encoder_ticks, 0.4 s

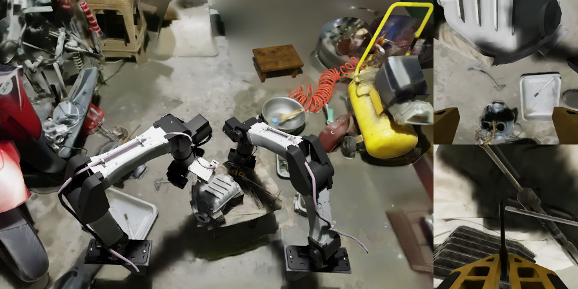R joints 37 123 93 -63 -8 52, 298 -70 80, -12 8 -99, -25 -97 -5, 5. L joints -45 94 85 -75 2 70, 222 103 209, 5 -9 -99, -91 42 -9, 78. Camera -194 12 985, 56 0 -83, 3 -100 2
2471,3445,3109,1326,1959,2638,5,1534,3122,3020,1192,2069,2843,78

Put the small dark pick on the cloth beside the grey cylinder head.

2499,3601,3327,1302,1948,2828,0,1534,3122,3020,1192,2069,2843,78
